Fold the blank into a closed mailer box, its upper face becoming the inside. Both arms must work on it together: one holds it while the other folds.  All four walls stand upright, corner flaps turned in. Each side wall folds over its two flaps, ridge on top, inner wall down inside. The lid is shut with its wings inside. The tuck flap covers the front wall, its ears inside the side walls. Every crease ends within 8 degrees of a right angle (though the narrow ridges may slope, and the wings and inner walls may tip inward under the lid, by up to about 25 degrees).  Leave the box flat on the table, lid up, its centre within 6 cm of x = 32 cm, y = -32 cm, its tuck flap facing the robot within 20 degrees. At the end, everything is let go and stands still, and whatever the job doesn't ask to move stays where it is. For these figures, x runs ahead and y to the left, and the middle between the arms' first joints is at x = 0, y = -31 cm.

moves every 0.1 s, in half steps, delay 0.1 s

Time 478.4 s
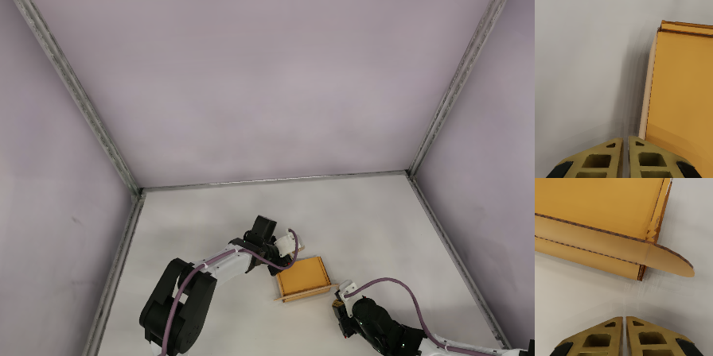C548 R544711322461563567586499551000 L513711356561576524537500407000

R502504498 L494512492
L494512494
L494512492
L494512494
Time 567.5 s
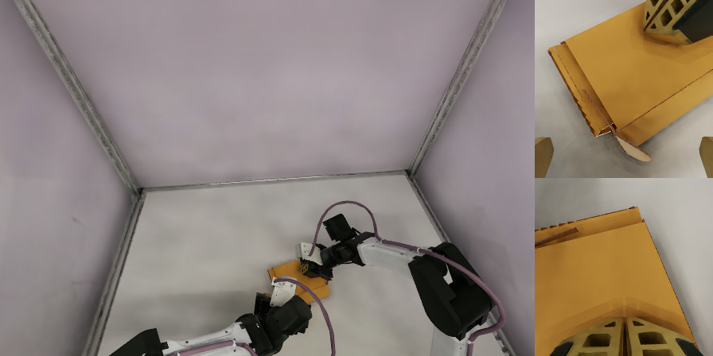C548 R519709345427568498497499600000 L507704321521571567596496474089

hold
L500502500494500498487
L500504498488498495487
L500506496482498493492
L498508496478496491500
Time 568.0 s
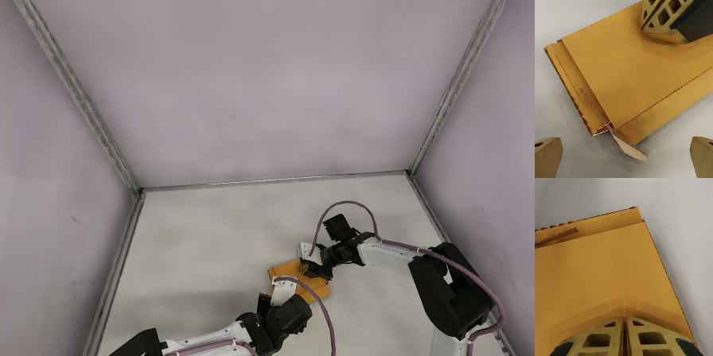C548 R519709345427568498497499600000 L508704321522573565596494474077

L498510492476496491500
L499512490474498493500
L499514488474498493500
L499514488474498493500
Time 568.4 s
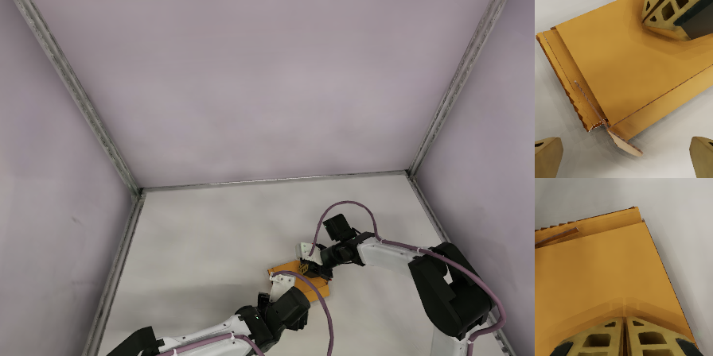C548 R519709345427568498497499600000 L508705321525578557596486477077

L497516488474498493500
L499518488474498493500
L499518488472498492500
L501520486472498492500
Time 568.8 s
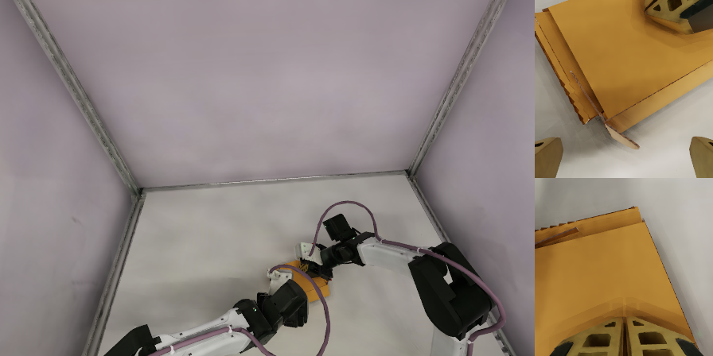C548 R519709345427568498497499600000 L508705320528582549596479481077

L499524488478500497500
L497532490484500501500
L494538494490500503500
L494540498492500504500
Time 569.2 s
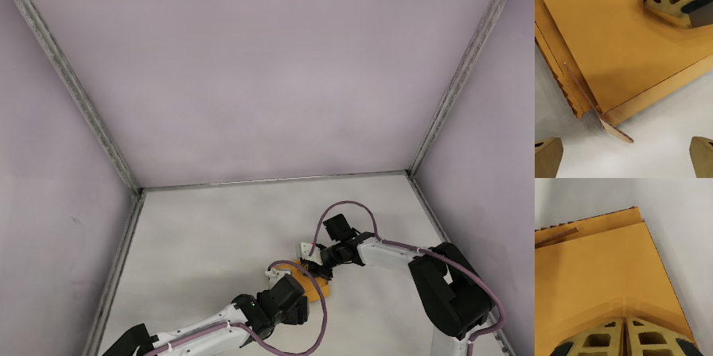C548 R519709345427568498497499600000 L509705319531585543595474483077

L494546500494500506500
L494548500494500504500
L494548500496500504500
L492548502
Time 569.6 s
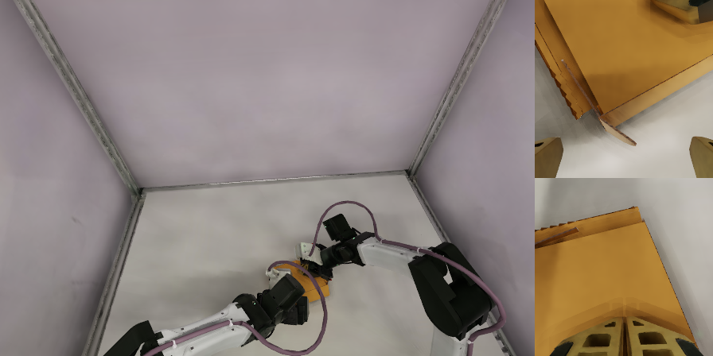C548 R519709345427568498497499600000 L509707320531585542595474484077

L490552499496500504500
L488556499494500506500
L488556497494502506500
L490554497496502506500
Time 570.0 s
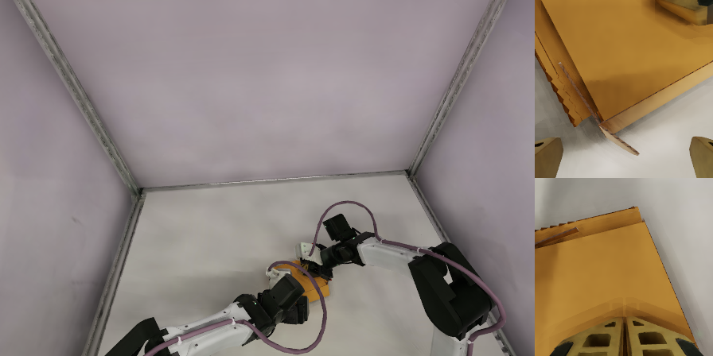C548 R519709345427568498497499600000 L509709321531585542595473484077

L488548495496502504500
L490544493496502504500
L488540493496502506500
L490538493496502506500
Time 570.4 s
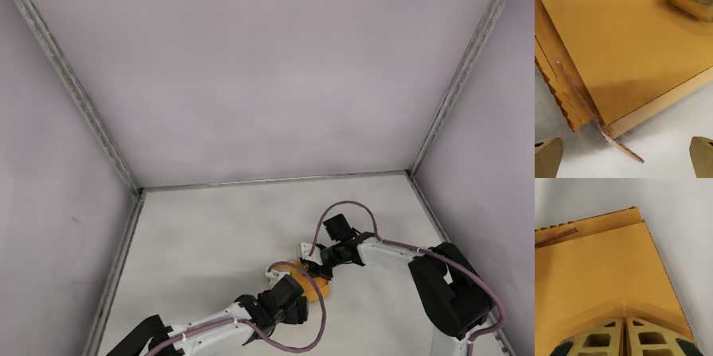C548 R519709345427568498497499600000 L509710321531585542595473484077

L488538493496502506500
L488538493496502506500
L488534493496502506500
L492520498
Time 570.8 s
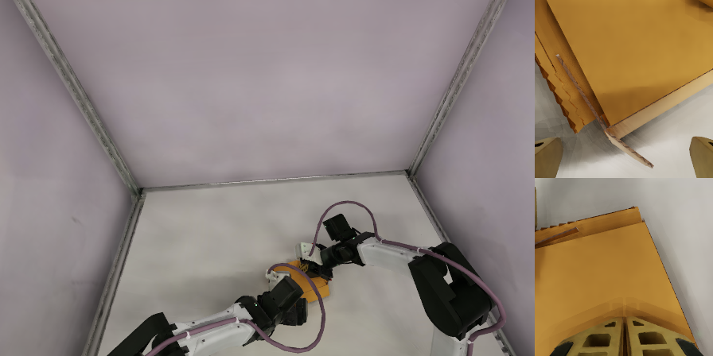C548 R519709345427568498497499600000 L508714320530586541595474485077

L500506500
hold
hold
hold
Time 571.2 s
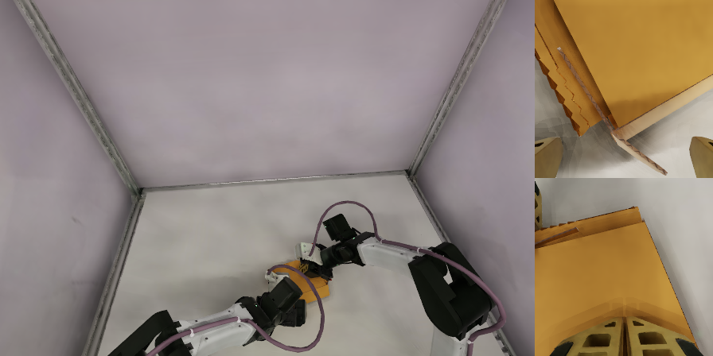C548 R519709345427568498497499600000 L508715320530586540595474485077

hold
L496502498500500502487
L494502500500500502487
L492502500500500500493
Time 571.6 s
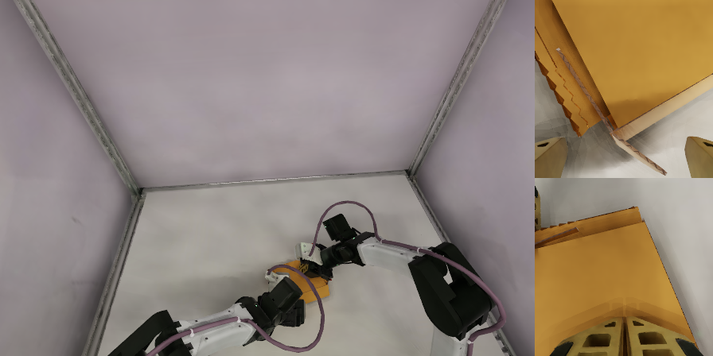C548 R519709345427568498497499600000 L508715320530586540595475484071

L490502501
L492500500500500500490
L496494502500500498490
L502490500502500498494
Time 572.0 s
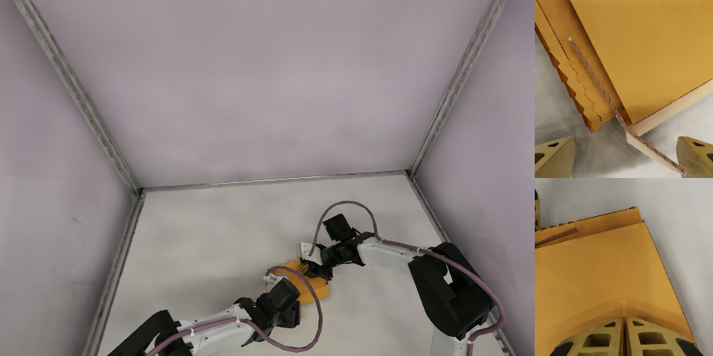C548 R519709345427568498497499600000 L506717320529587540596476484060

L500488500
L500488498502500498489
L500486496502500498489
L500486494502500498494
